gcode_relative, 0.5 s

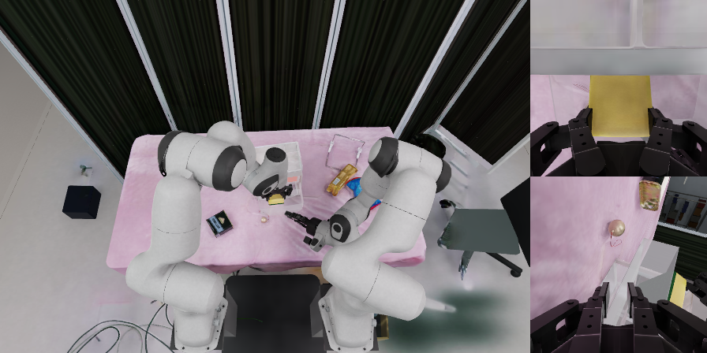R 377 -78 73, 56 76 -33, -4 42 91, 20. L 432 -15 134, 0 0 -100, 11 -99 0, 53. Camera -181 -4 1350, 51 2 -86, 0 -100 -3

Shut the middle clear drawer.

T1 G91 G1 X0.0 Y0.0 Z0.0 A0.0 B0.0 C0.0 S0.2
T2 G91 G1 X0.9 Y1.1 Z-14.0 A1.3 B-8.3 C-0.2 S13.5
